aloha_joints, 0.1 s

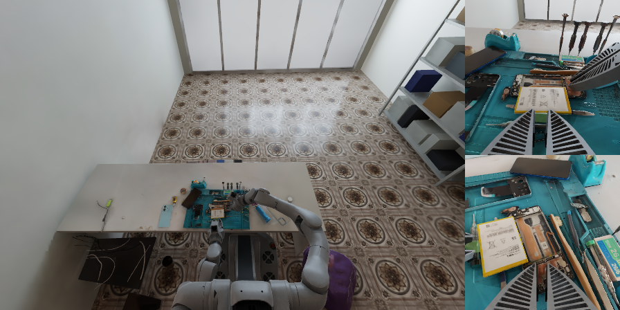R joints -20 -28 -78 -91 51 -53 21, 545 119 29, 17 55 -82, 95 -30 0, 12. L joints 121 4 11 -151 -11 57 25, 444 185 43, 82 6 -57, 8 -100 1, 18. Camera -52 34 1289, 66 3 -75, 1 -100 -3
[2.110, 0.066, 0.196, -2.629, -0.200, 0.990, 0.428, 0.15, -0.341, -0.496, -1.357, -1.594, 0.890, -0.924, 0.360, 0.10]

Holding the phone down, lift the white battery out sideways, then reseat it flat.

[2.129, 0.071, 0.203, -2.642, -0.193, 0.985, 0.436, 0.09, -0.341, -0.493, -1.359, -1.590, 0.893, -0.930, 0.362, 0.11]
